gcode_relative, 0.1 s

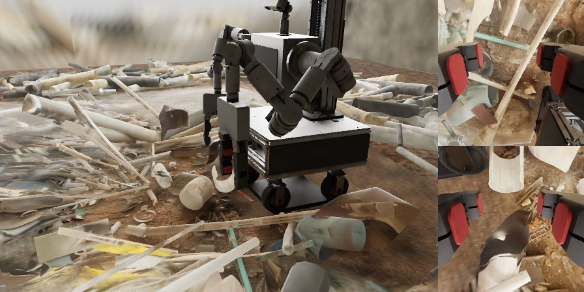R 184 -362 195, 15 45 -88, 97 -22 5, 106. L 408 420 350, -2 -1 -100, -1 -100 1, 106. Camera 895 1618 946, -32 -88 -34, -94 34 0

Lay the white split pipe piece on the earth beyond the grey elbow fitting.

T1 G91 G1 X1.9 Y8.6 Z-0.7 A-0.4 B-0.5 C2.9 S106.0
